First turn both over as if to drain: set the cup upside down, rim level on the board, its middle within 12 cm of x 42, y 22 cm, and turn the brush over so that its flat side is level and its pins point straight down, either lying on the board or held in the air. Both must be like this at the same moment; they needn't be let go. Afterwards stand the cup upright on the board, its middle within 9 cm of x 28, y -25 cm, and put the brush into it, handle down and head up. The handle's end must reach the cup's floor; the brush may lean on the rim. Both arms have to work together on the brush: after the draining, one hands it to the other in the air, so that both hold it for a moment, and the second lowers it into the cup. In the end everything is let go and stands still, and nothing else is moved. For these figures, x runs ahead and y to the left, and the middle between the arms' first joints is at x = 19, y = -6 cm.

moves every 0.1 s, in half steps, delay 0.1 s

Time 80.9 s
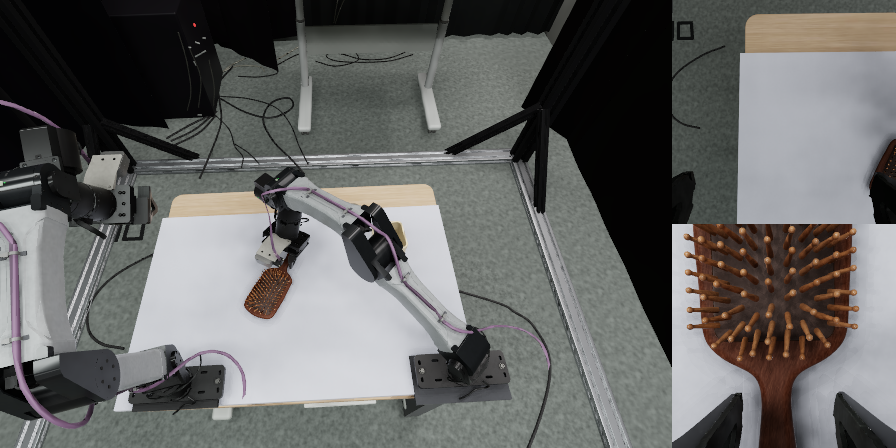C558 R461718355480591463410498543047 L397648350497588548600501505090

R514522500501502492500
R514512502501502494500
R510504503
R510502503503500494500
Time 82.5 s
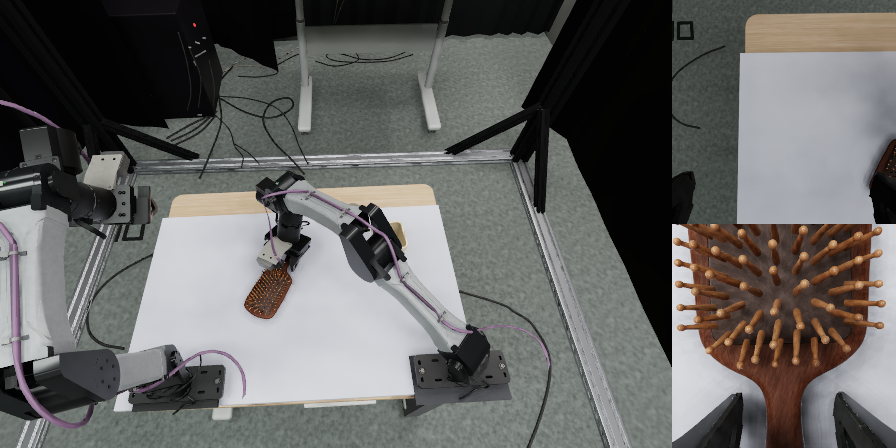C558 R462721355482591462410500544047 L397648350497588548600501505090

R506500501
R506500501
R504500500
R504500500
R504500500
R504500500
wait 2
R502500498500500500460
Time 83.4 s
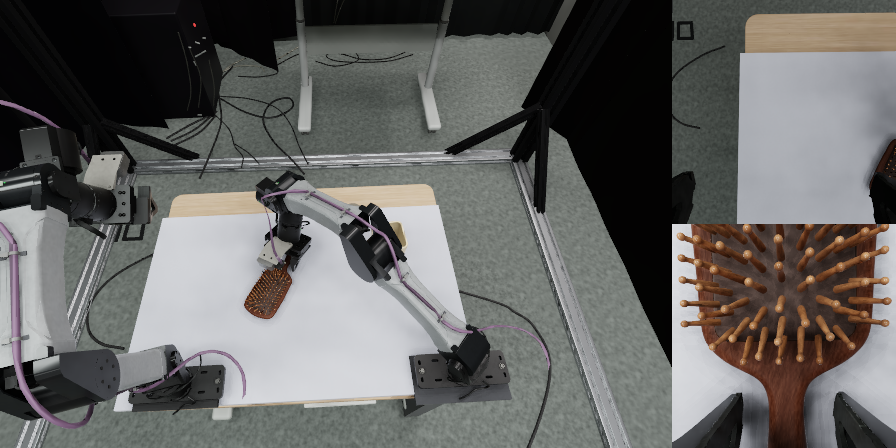C558 R462721355482591463410500543047 L397648350497588548600501505090

R502500498500502500460
R500502496498502500474
R496500498498502502475
R496500498498500502474
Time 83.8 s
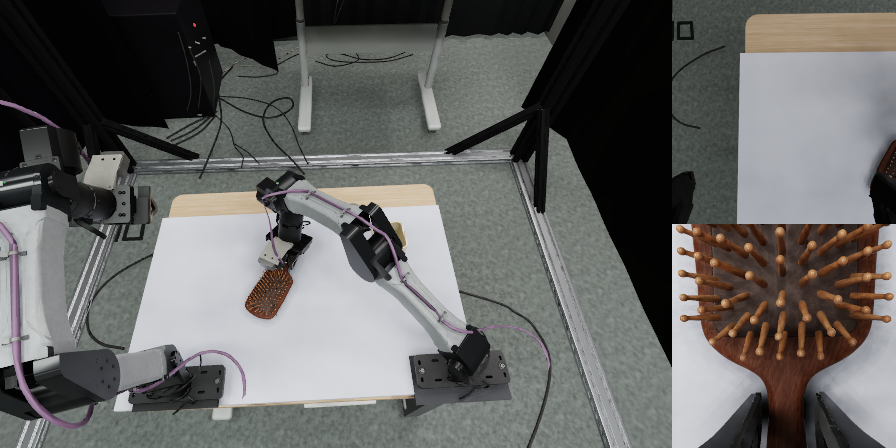C558 R463721355484592464410501543027 L397648350497588548600501505090

R496500498
R496500498
R496500498
R496500500
R496500500
R496500498
R493486507498512502490
R492472517498524502490
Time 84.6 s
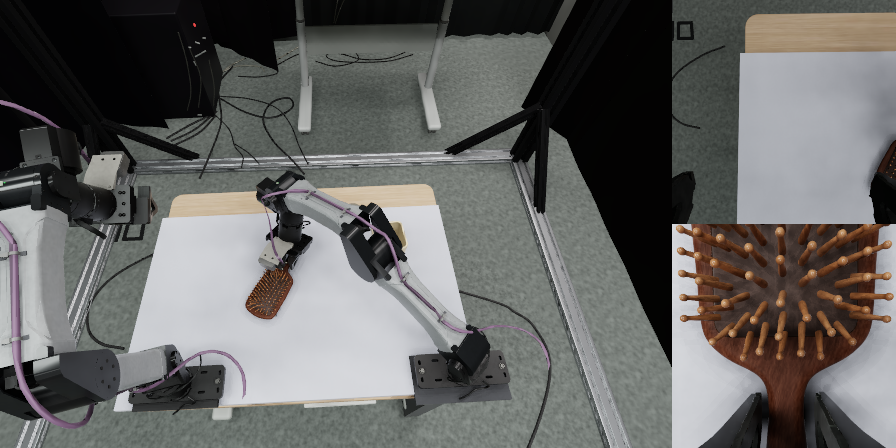C558 R464721355484592463410502543027 L397648350497588548600501505090

R485468541500542502490
R475466562503558508490
R470472571505562513490
R468476571504560515490
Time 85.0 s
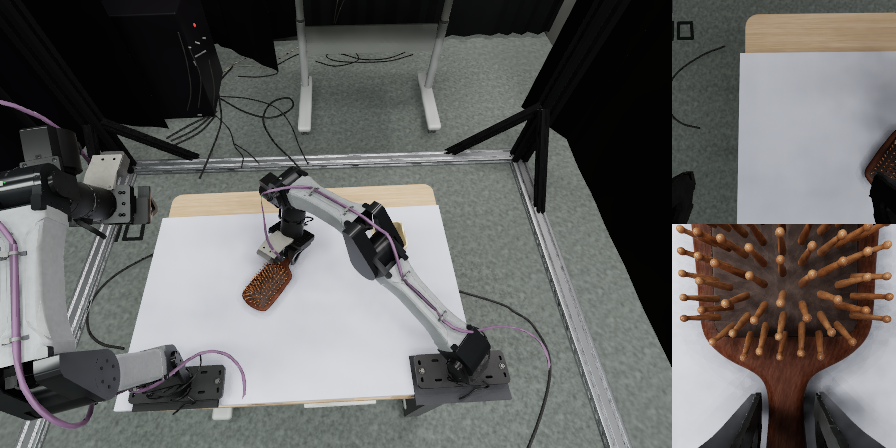C558 R465720361481592467422506562027 L397648350497588548600501505090

R466482557506546515490
R466490551510534515490
R472496537510522515490
R476504532510514515490
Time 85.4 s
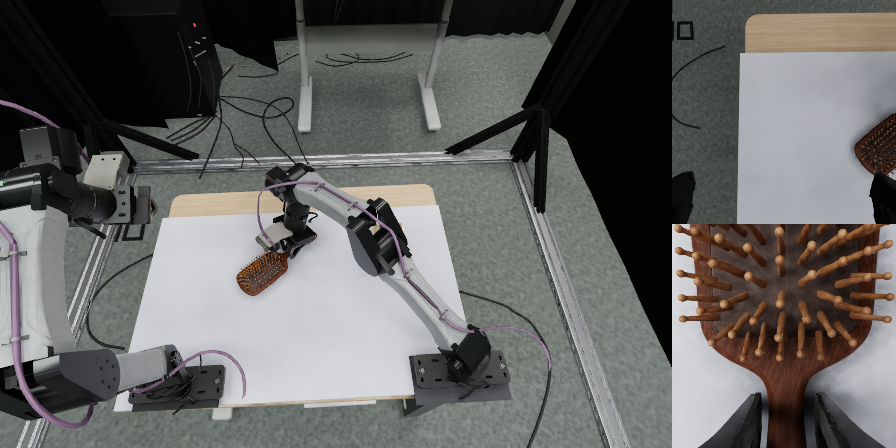C558 R464720364476592469435508575027 L397648350497588548600501505090

R476504532510508515490
R476504534513506513490
R476504532513504513490
R479504530511502513490
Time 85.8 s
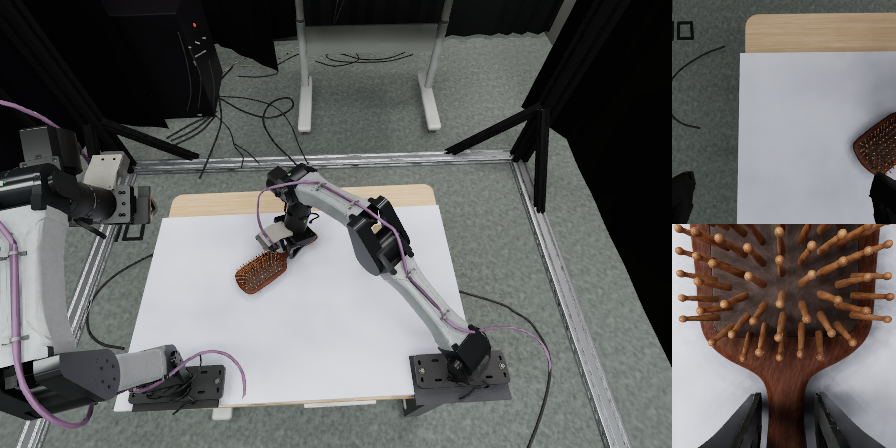C558 R464720364474591469437508577027 L397648350497588548600501505090

R477504530511502513490
R479504530513502513490
R478504532513502513490
R479504530513502511490
R479502530513502511521
R479502530513502511521
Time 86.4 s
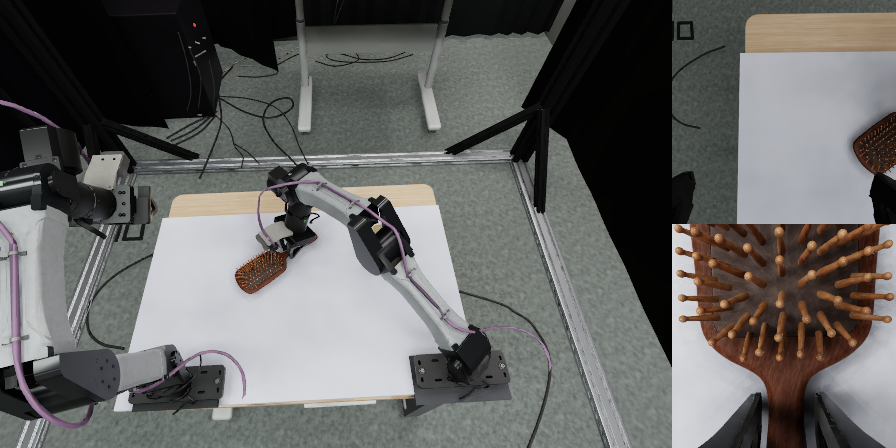C558 R464720364473591469437508577028 L397648350497588548600501505090

R479504528513502511518
R481504522511500507500
R487504513508500505500
R489502511506500505500
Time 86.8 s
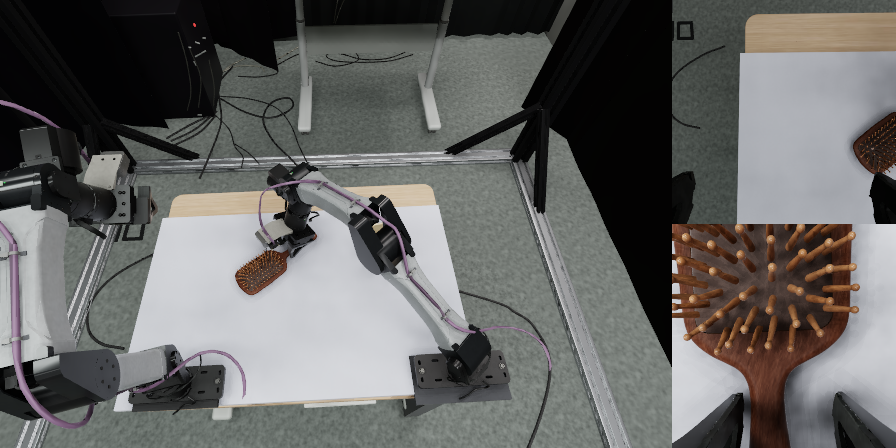C558 R462720368470592474437502578046 L397648350497588548600501505090

R494494503494498513500
R496486500483496524500
R498480498472496535500
R500476500467496543500
